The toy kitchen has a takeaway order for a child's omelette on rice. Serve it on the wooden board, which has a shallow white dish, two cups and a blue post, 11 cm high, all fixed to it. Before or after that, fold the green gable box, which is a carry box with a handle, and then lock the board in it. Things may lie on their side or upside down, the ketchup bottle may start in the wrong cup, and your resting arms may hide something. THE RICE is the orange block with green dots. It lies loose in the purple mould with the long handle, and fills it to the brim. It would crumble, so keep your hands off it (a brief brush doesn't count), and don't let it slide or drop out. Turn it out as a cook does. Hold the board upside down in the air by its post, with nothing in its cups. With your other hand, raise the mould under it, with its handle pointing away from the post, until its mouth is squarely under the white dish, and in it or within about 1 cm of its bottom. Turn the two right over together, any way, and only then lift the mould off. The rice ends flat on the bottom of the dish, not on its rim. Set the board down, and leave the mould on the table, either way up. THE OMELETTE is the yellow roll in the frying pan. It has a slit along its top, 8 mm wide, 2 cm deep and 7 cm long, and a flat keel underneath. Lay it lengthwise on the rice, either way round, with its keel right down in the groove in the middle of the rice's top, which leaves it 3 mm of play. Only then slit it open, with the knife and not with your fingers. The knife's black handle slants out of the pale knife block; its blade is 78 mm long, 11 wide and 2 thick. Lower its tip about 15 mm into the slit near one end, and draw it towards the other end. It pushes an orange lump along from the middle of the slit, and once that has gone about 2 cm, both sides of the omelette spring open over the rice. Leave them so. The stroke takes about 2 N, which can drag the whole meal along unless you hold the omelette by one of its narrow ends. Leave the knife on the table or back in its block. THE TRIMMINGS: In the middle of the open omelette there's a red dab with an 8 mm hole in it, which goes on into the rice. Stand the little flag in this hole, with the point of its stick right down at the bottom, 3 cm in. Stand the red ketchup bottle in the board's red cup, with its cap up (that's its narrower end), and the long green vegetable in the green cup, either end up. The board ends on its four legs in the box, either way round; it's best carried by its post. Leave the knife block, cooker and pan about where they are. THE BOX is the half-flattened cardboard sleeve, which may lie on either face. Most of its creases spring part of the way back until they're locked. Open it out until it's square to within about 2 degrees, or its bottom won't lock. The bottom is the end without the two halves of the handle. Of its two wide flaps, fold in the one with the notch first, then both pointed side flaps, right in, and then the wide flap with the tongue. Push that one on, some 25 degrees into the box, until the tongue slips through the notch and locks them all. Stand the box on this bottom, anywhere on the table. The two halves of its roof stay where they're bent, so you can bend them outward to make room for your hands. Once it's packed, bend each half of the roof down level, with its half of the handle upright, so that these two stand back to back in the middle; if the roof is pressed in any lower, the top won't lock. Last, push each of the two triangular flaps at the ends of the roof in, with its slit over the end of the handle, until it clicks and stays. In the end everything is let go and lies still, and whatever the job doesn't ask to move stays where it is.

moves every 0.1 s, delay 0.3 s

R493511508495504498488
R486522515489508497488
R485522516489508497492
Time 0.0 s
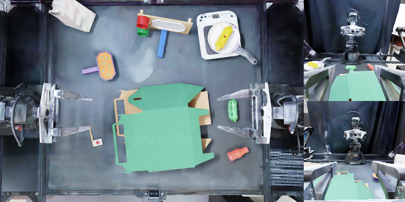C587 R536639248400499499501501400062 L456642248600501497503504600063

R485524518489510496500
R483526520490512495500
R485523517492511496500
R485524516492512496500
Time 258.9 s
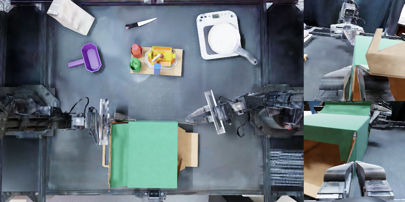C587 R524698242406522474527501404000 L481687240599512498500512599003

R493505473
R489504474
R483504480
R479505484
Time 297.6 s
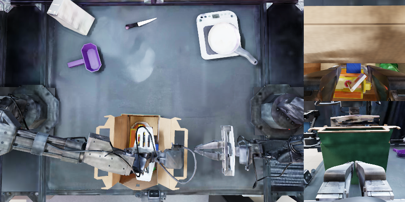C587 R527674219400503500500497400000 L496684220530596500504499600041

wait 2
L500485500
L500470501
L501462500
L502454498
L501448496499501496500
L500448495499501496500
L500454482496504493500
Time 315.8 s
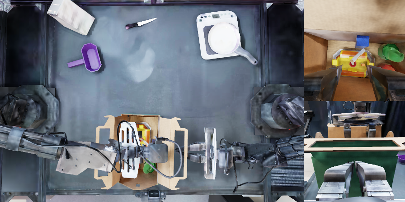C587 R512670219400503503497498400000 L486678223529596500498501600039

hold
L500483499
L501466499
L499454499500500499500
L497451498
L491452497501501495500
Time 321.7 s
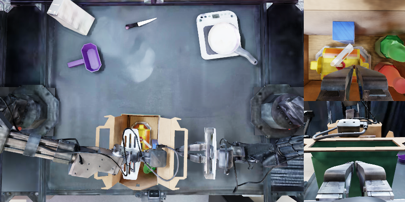C587 R512670219400503503497498400000 L484694217524597499503500600000

L499504502
L498505501
L498506502
L497506501
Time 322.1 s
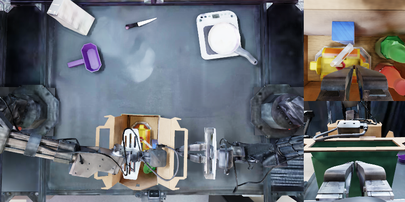C587 R512670219400503503497498400000 L485694217525597499503500600000

L497507501
L497507501
L497507502
L496507502
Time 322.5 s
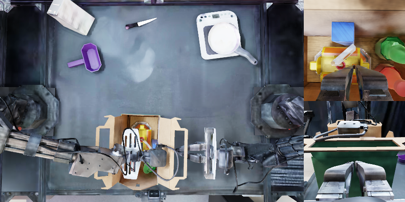C587 R512670219400503503497498400000 L485695217526596499503501600000

L497506502
L497506502
L497506502
L496506501
L496506501
L496507501
L496507502
L496507501
L496507502
L496506501
L496507501
L496505501
L496503502
L496502502
L495501502
L495499502
L495498502
L497489502
L499478501
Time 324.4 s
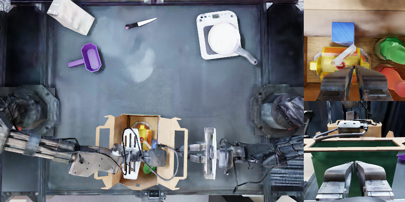C587 R512670219400503503497498400000 L485695217527596499503501600000

L501465499
L503455497
L502447494498500497500
L500444491498500497500
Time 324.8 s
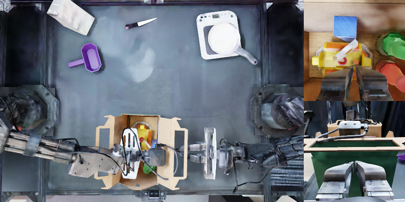C587 R512670219400503503497498400000 L483693218522598501502499600000

L500457493498500496500
L500471494498501496500
L500482496498500497500
L501485497498500497500
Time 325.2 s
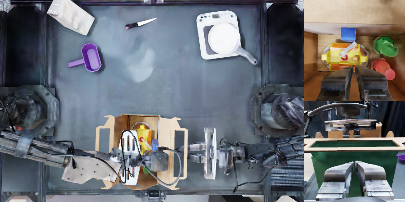C587 R512670219400503503497498400000 L484680217522598501501499600000

L502486498498500497500
L502486498498500497500
L501489498
L500493499
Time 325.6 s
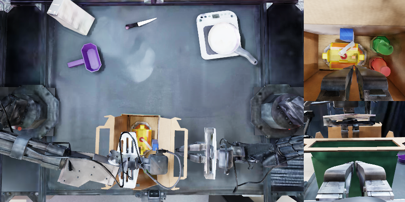C587 R512670219400503503497498400000 L484679217522597500501499600000

L500496499
hold
hold
hold
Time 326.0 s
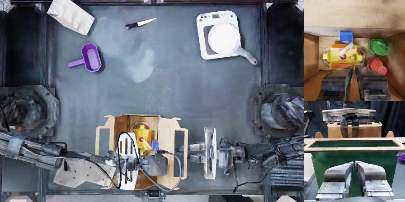C587 R512670219400503503497498400000 L484676216525597499501501600000

L502482502
L503462505
L501449508500500498500
L500445511500500496500
L489448512500500490500
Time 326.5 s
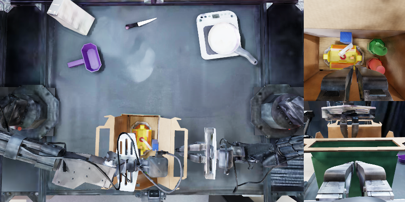C587 R512670219400503503497498400000 L484672216525597499501501600000

L479453510500500486500
L470464508500500483500
L466477504500500483500
L473489503500500487500
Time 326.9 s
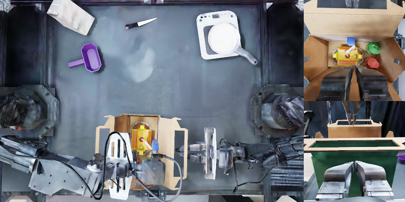C587 R512670219400503503497498400000 L482650219535594498502501600000

L474496503501500486500
L472500504501500484500
L469503502501501481500
L468507502501501480500
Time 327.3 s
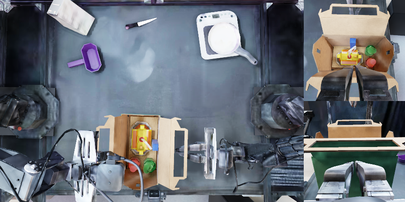C587 R512670219400503503497498400000 L472642220552585497502502600000

L470513502502501480500
L472516502503501480500
L476521501504501481500
L478523500504501481500
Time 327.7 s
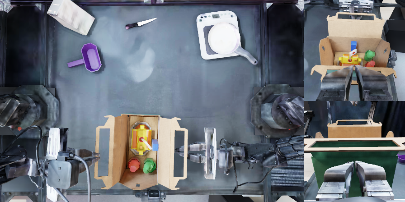C587 R512670219400503503497498400000 L459639221574567496501505600000

L482527500505501482500
L485529500506501482500
L491537500507500483500
L494543500507500485500
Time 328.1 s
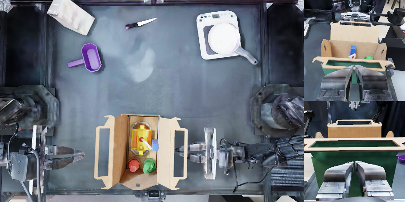C587 R512670219400503503497498400000 L450643221587549495502507600000

L502547499508500487500
L508547499508500490500
L508535500508500494500
L513528500508501496500
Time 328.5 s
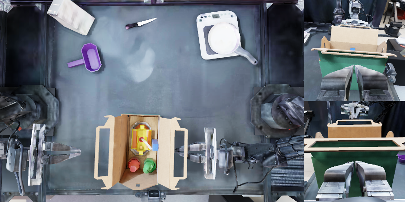C587 R512670219400503503497498400000 L446654221596529495503509600000

L517525501507500497500
L517525502507500498500
L516517502507500499500
L514512501507500501500
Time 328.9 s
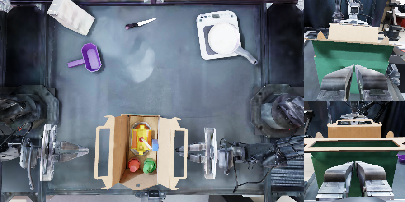C587 R512670219400503503497498400000 L449661220597523495504508600000

L513509502506500501500
L512507501505500501500
L510506500504500501500
L510506500504500501500
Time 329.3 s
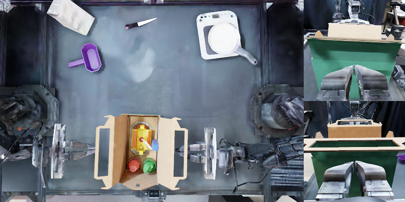C587 R512670219400503503497498400000 L455664221598521496504505600000

L510506500504500501500
L510506501503499501500
L507507501503499501500
L504508500504499502500
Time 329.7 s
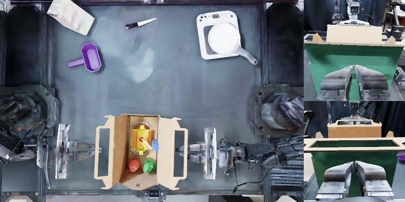C587 R512670219400503503497498400000 L458664221598521495504504600000

L502508500504500502500
L502508501504500501500
L502509502504500501500
L502509502503499501500
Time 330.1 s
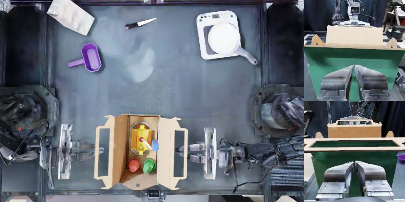C587 R512670219400503503497498400000 L459664220598521496504504600000

L501507503502499501500
L500505502
L500504501
L500503501
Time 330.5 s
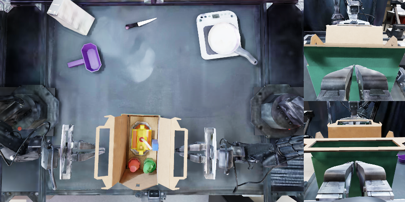C587 R512670219400503503497498400000 L460665220598521496504502600000

L499502501
hold
hold
hold
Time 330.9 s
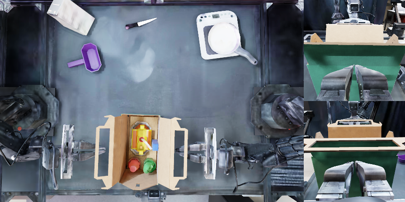C587 R512670219400503503497498400000 L460665220598522496504501600000

hold
R492495501 L509498500
R484490501 L518495500
R479488502 L524494499
R477485503 L525493497
R481486501499500496500 L519493496501501504500
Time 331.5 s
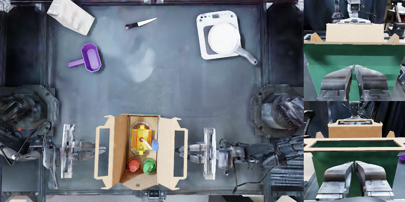C587 R511670218400504503497498400000 L461666221597522496504501600000

R485487501499501490500 L515493496501501508500
R486487501498501485500 L513493496500501512500
R484488501497500482500 L513492497499500514500
R482490502497500481500 L514492497498500514500
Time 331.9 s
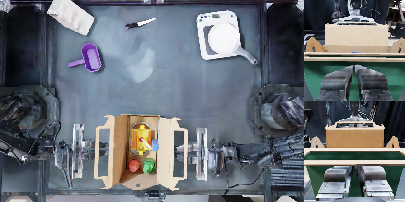C587 R504667219400508503497499400000 L468665221597526497503500600000

R481491502496501481500 L515493497497500514500
R480495502495501481500 L515496496497500515500
R481497500494502481500 L515498495497500515500
R481500501494502481500 L513500495496499515500
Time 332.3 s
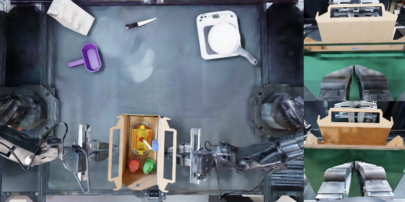C587 R499666219406534504497503400000 L472665221590544498504497600000

R483505499493502481500 L512501495496499514500
R484508498492502482500 L512502495496499513500
R486509499493503483500 L511502495497500512500
R489507499495502487500 L509500495497500509500
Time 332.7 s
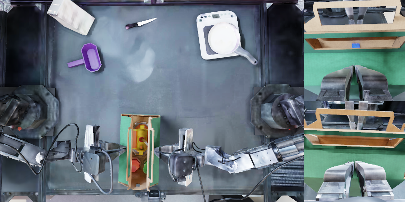C587 R494666220415552504497503400000 L476667221580559499504497600000

R491503499495502491500 L507499495497500506500
R494501499496501496500 L505497496498500503500
R495498499 L505494496
R505483498 L494480497
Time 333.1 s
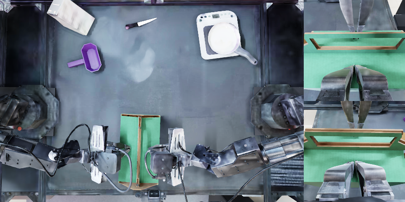C587 R491670220427569503496501400000 L478669221570571499503499600000

R515469498 L485467497498501498500
R525463492499499503500 L496458493498503492500
R530465484498498505500 L512457488497505487500
R533473480498497505500 L522460487498506485500
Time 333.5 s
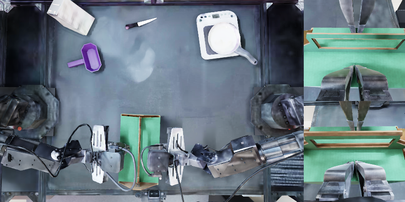C587 R493670221431572503494499400000 L476669222567574500502499600000

R527483476501500505500 L527458485498506483540
R521491472502504504500 L529456484499507481540
R516496470504505504500 L528460484499507482540
R506500470505507506500 L526459482499508483530
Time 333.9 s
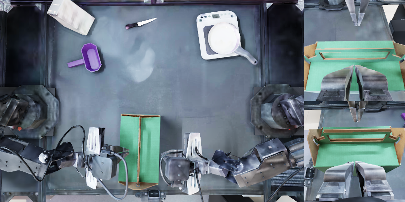C587 R502660217428570503494498400000 L479658220574567497505499600005

R496502470506509508500 L526458480499509483517
R491500471505509509500 L523460482499508484506
R487499470504508511500 L522459481499509484500
R483500469504509513500 L521457480500510483500
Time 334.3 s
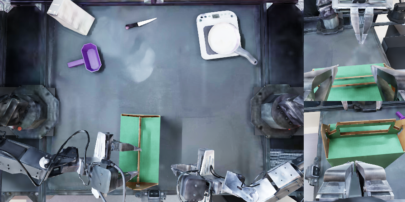C587 R508660208426566513484501401000 L487648215585553491513497599056

R484499472503507512500 L518460481500509485500
R481501472503507513500 L515459479500511485500
R475502472501508516500 L515458477500512484500
R478502476501507514500 L512462480499510486500
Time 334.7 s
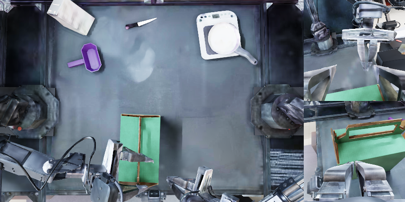C587 R504662200422557526471504404000 L494637209591538482522493597060

R474506482501506511500 L508464479500511487500
R468508487500506510500 L506466478501512488500
R464511491500507509500 L505466476501512488500
R474505496500505506500 L504463472501514487500
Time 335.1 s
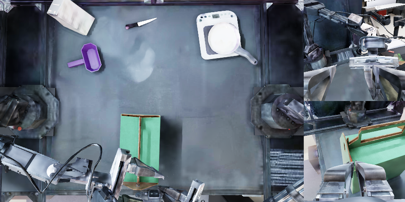C587 R497666192418544537460501409000 L499627202592525471533488594060

R486498500500503504500 L503461468502517485500
R493492499499500503500 L500462466504520485500
R496492499498500503500 L497466466506521487500
R496492498498499503500 L494473467509521488500
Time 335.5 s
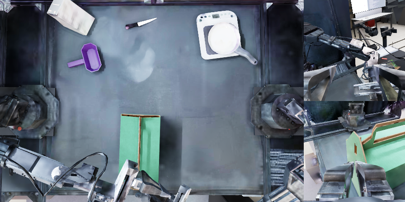C587 R489671189418539542454500411000 L501621194590516459543481588060

R496492498 L491478467511521489500
R497493499 L488485470510520491500
R498495500 L487489473510520493500
R499495500 L487494476511520495500
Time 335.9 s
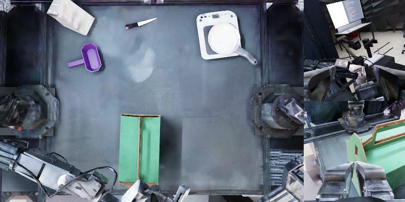C587 R488670189417538542454499411000 L501614181578510438561466571060

R500496501 L487498479512519497500
R500496500 L487502485512516498500
R500497500 L488504489511514499500
R500497500 L490501493509511499500
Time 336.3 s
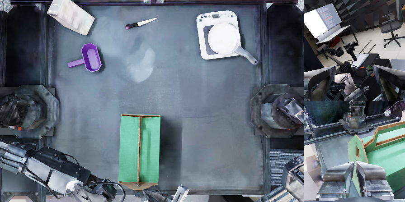C587 R488670189417537542455498411000 L497616172561518423574454549060

R500497500 L492499497507508500500
R500498500 L494497499505506500500
L494496500504505500500
L495495501503505500500
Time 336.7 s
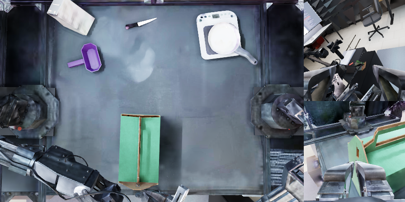C587 R488670189417537542455498411000 L494621169551529419580450532060

L495495500503504500500
L495494500503504500500
L495492500502503500500
L497490500
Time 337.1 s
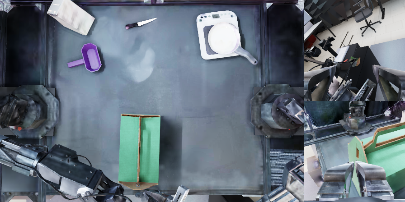C587 R488669189417537541455498411000 L493624169545536418583449524060

L498487500
L498486500497501499500
L498486500497500499500
L498486500497500498500
